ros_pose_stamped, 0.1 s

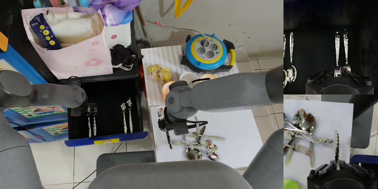R 287 -133 64, -6 4 -100, -13 99 5, 9. L 448 228 -163, -1 -8 -100, 0 100 -8, 17. Camera 102 -17 976, 36 -2 -93, -6 -100 0
right_pose: {position: {x: 0.2871, y: -0.1327, z: 0.0639}, orientation: {x: 0.064, y: -0.997, z: -0.022, w: 0.029}}
right_gripper: {position: 0.0094}
left_pose: {position: {x: 0.4483, y: 0.2283, z: -0.1628}, orientation: {x: -0.002, y: -0.999, z: 0.039, w: 0.005}}
left_gripper: {position: 0.0166}

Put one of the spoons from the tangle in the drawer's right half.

right_pose: {position: {x: 0.2913, y: -0.1249, z: 0.0640}, orientation: {x: 0.063, y: -0.997, z: -0.019, w: 0.029}}
right_gripper: {position: 0.0000}
left_pose: {position: {x: 0.4484, y: 0.2280, z: -0.1626}, orientation: {x: -0.002, y: -0.999, z: 0.039, w: 0.006}}
left_gripper: {position: 0.0175}
